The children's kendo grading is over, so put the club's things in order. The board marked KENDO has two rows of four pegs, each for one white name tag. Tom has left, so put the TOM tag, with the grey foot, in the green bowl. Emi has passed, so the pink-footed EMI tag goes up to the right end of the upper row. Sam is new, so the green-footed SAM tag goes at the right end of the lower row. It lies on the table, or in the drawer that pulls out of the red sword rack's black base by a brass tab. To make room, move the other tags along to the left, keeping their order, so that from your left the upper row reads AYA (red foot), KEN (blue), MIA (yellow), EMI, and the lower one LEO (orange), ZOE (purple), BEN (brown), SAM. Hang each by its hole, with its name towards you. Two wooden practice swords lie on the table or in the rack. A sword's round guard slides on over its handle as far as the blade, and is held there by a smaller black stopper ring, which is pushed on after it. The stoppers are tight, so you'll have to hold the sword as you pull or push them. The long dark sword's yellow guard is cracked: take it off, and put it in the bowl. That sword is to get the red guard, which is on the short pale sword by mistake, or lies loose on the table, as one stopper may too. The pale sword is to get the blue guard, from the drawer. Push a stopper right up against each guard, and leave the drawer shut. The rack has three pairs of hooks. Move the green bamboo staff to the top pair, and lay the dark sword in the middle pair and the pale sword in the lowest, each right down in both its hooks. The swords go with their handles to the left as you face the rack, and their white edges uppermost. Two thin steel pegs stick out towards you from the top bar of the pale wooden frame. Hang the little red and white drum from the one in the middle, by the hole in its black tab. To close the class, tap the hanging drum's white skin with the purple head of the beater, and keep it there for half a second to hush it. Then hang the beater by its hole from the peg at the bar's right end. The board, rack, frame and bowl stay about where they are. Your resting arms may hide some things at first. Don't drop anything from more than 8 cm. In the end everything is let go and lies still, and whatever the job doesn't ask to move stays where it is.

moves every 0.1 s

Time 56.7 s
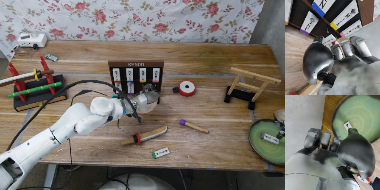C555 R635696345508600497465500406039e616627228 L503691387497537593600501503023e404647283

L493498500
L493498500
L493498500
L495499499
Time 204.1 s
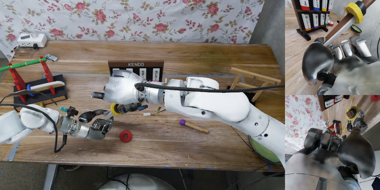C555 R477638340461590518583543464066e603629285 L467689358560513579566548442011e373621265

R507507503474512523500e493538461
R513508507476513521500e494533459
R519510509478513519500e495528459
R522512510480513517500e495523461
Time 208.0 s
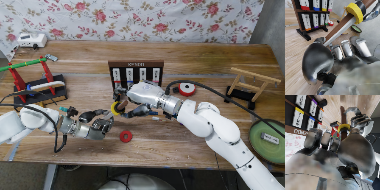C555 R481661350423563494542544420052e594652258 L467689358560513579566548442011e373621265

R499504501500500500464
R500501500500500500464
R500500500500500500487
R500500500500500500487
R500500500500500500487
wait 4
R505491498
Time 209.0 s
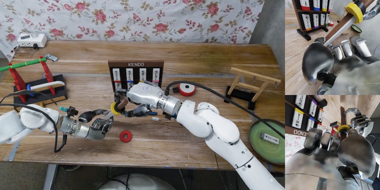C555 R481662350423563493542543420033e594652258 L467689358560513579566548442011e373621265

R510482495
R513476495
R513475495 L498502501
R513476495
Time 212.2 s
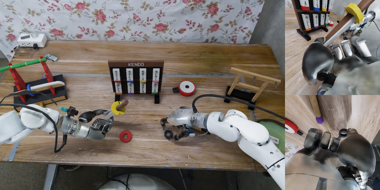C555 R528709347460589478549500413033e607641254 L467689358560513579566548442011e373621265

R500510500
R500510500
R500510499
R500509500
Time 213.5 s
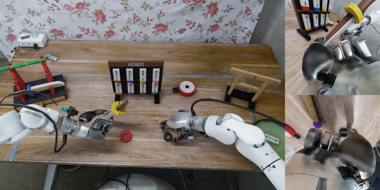C555 R528715347461589478549500413039e605643255 L467689358560513579566548442011e373621265

R500501500500500500512
hold
hold
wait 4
R500488500
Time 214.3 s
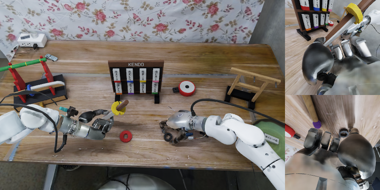C555 R528715346460589477549500413046e606642255 L467689358560513579566548442011e373621265

R500476500
R497462501501500501509
R495455502502500502509
R489450501503499504522
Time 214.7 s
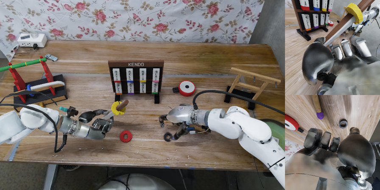C555 R526700346458588478549502413058e608639254 L467689358560513579566548442011e373621265

R485448501504499505518
R481449501505499507513
R478450500505499508506
R475452500505499509500
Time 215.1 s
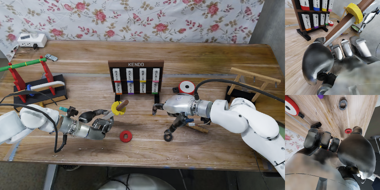C555 R518681346449584482550512414074e609638253 L467689358560513579566548442011e373621265

R473452500506499510500
R472452500506499511500
R471452500506499511500
R471452500506499511500
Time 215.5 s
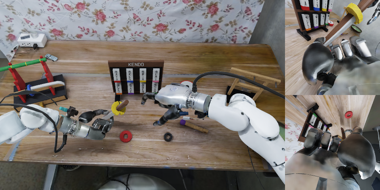C555 R507663346437577487548525416074e608640253 L467689358560513579566548442011e373621265

R471450500507499511500
R473456501506499510500
R473461500506499510500
R472482501505499510500
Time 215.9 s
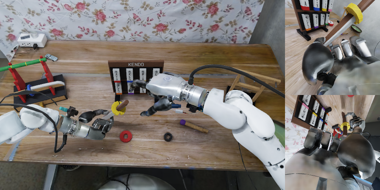C555 R497647347427568493544538419074e604644255 L467689358560513579566548442011e373621265

R470499501505499509500
R476516502502499505500
R484519502
R490517503
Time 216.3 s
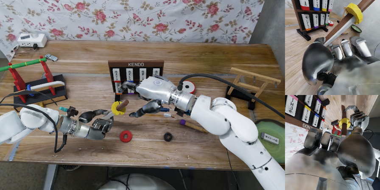C555 R489651347423563494542544420074e600648255 L467689358560513579566548442011e373621265

R494509502
R495507502
R495507503
R495508502
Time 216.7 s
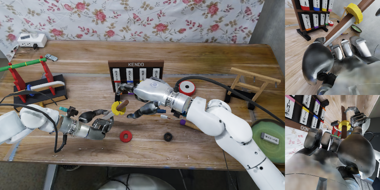C555 R487655348423563494542543420074e598650256 L467689358560513579566548442011e373621265

R495507501
R496507502
R496506502
R496506502
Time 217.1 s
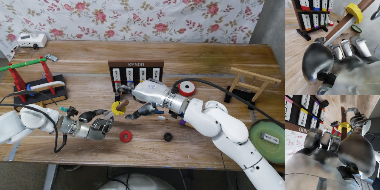C555 R485658349423563494542543420074e597651256 L467689358560513579566548442011e373621265

R497504501
R498502500
hold
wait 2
R497505503499500500492
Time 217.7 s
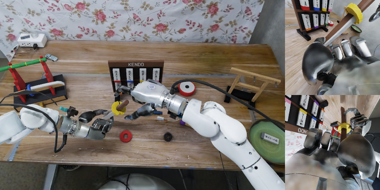C555 R485659349423563494542543420074e596651257 L467689358560513579566548442011e373621265

R495509504499501500492
R494510504
R495507502
R497506502499500500500
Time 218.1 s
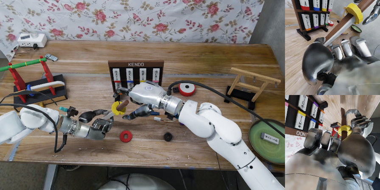C555 R483662350423563494541542419069e594652257 L467689358560513579566548442011e373621265

R497506502
R496506502
R496506502
R497505501
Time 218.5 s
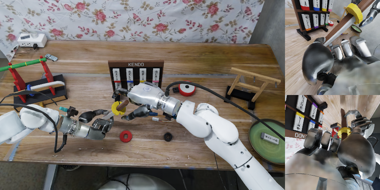C555 R482665351423563493541542419069e593653258 L467689358560513579566548442011e373621265

R498503501500500500465
R499501500500500500465
R500500500500500500487
R500500500500500500487
R500500500500500500487
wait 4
R504492498
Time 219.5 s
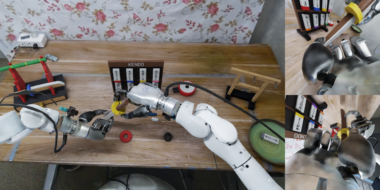C555 R481665351423563493541542419049e593653258 L467689358560513579566548442011e373621265

R509484496
R512479496
R512479495
R511479495
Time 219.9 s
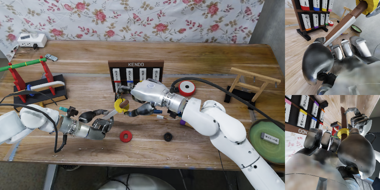C555 R485657349423563493541542419049e596651257 L467689358560513579566548442011e373621265

R511479495
R512479495
R512479495
R512480495
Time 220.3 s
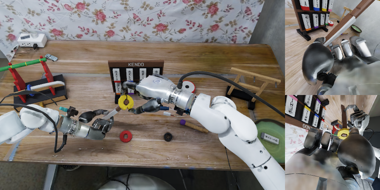C555 R489649347423563493541542419049e600648255 L467689358560513579566548442011e373621265

R511480495
R522484494499504499490
R532489493498508499490
R525496494498507499490
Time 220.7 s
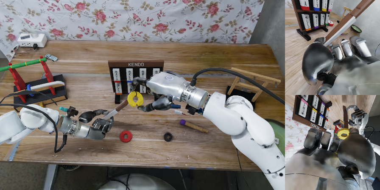C555 R498643346423563497536541416049e603646249 L467689358560513579566548442011e373621265

R524506494497508499490
R529512494496511499490
R533516494495513499490
R533516493495513500490
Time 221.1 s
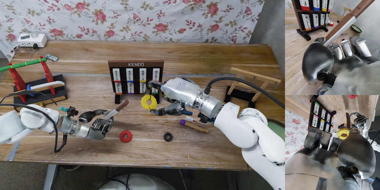C555 R508647345424564505526537411049e604645239 L467689358560513579566548442011e373621265

R534516493495514500490
R534516493495514499490
R533516492495513499490
R534516493495513500490
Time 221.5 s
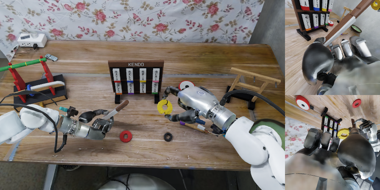C555 R523653344426566516506531405049e602644223 L467689358560513579566548442011e373621265

R534515493495513500490
R534515494495513499490
R534515494495513499490
R533515494495513500490
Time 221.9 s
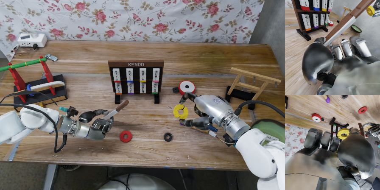C555 R536659342431568525489525404049e598643212 L467689358560513579566548442011e373621265

R533514493495513500490
R533514493495513499490
R533514494495513499490
R532514494495513500490
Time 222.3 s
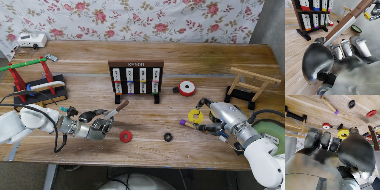C555 R550664341437570533472519406049e594642204 L467689358560513579566548442011e373621265

R533514494495513500490
R532514495496513499490
R533513495496513499490
R532513494495513500490
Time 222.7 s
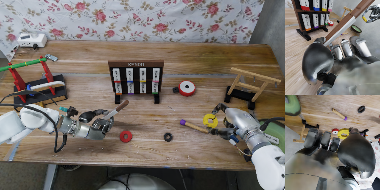C555 R564670340445573540455513412049e591642199 L467689358560513579566548442011e373621265

R531514495495513500490
R531513496496513499490
R531513495496512500490
R530513495496512500490
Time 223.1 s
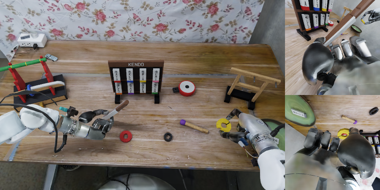C555 R577675338453576545440509421049e589643198 L467689358560513579566548442011e373621265

R533514496496513499490
R532514497496513500490
R531514497495513500490
R532514497496513500490
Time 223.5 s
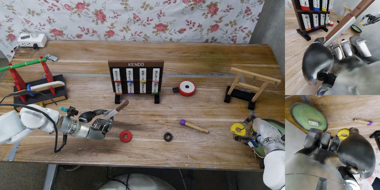C555 R591681337463580548426505433049e588645201 L467689358560513579566548442011e373621265

R531513498496512500490
R531514497496513500490
R531513498496513499490
R531513498496512500490
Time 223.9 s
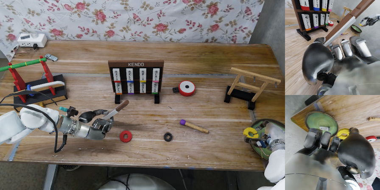C555 R604686335472583549415502448049e588648206 L467689358560513579566548442011e373621265

R531513499496512500490
R533513499496513499490
R532513499496513499490
R531513499496512500490
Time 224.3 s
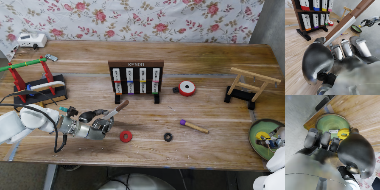C555 R617692334482586548407501464049e590651213 L467689358560513579566548442011e373621265

R531513499496512500490
R533514499496513499490e494513524
R530514500496512499490e489516524
R514510502499507501490
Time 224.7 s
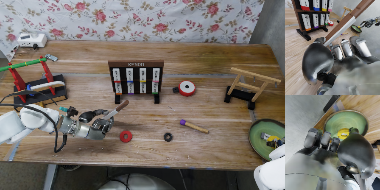C555 R629697333491589545402501480049e589655221 L467689358560513579566548442011e373621265

R507511502500503501490
R506516500499502500490
R506518499499503500490e481512505
R503513500e480512505
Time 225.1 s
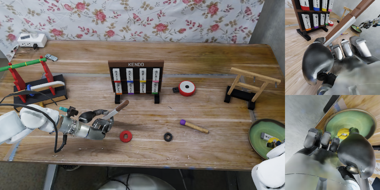C555 R631703333493589545402501483049e585657222 L467689358560513579566548442011e373621265

R500511500
R502508500
R501509500
R501508500
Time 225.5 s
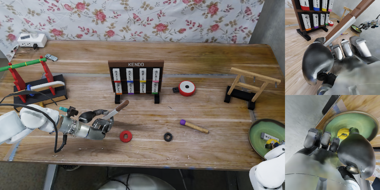C555 R632706333493589545401501483049e581659223 L467689358560513579566548442011e373621265

R500508499
R500508499e490505502
R500508499e490505502
R500504500
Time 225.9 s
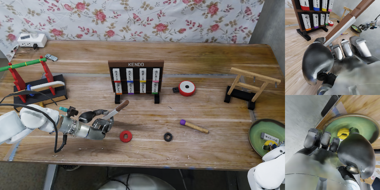C555 R631709333493589545401500483049e578660223 L467689358560513579566548442011e373621265

hold
hold
hold
hold
R501500499500500500522 L487500500
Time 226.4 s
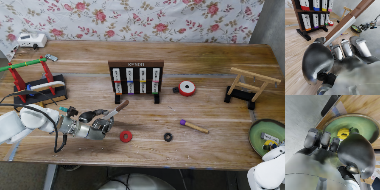C555 R631709333493589545401501483050e578661223 L467689358561512579566547442011e373621265

R501500499500500500522 L475500501
R501500500500500500513 L464502503
L463501503
R500486500 L477501502
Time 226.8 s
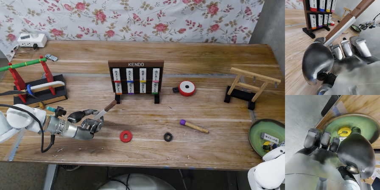C555 R631709333492589545401500483064e578660223 L456689358561512579566547442011e371618263

R500470500 L490501502
R502473502
R492479503501496499500
R481481502500493500500e502497495
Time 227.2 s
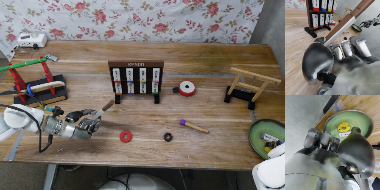C555 R629700333491589544402500481064e582659222 L455689358560513579566548442011e371617262

R472485504500490500500e499497490
R467495504500488500500
R462503503499486500500
R462504503499486500500
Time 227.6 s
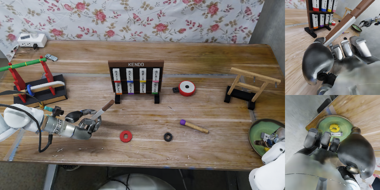C555 R619697335485589543406500467064e581658218 L455689358560513579566548442011e371617262

R462504503500487500500
R463503503500487500500
R462504502500486501500
R463503502500486500500
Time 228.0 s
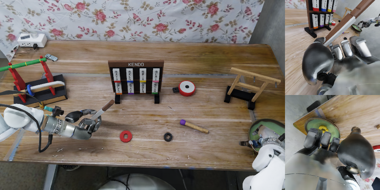C555 R603699336476589539415500448064e581656213 L455689358560513579566548442011e371617262

R464503502499487500500
R462503503499486500500
R462502504500486500500
R463503503500486500500
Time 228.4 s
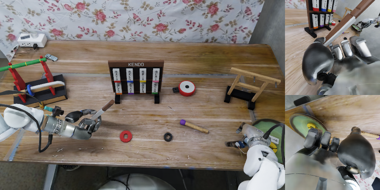C555 R588700338470589534426500433064e582654210 L455689358560513579566548442011e371617262

R463503503500486500500
R463502503500487500500
R462502504500487500500
R462502504500486500500
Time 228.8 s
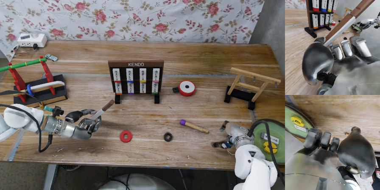C555 R574701339464589527439500421064e584653210 L455689358560513579566548442011e371617262

R462502504500486500500
R463502505500486500500
R462502505500486500500
R464502505500487500500
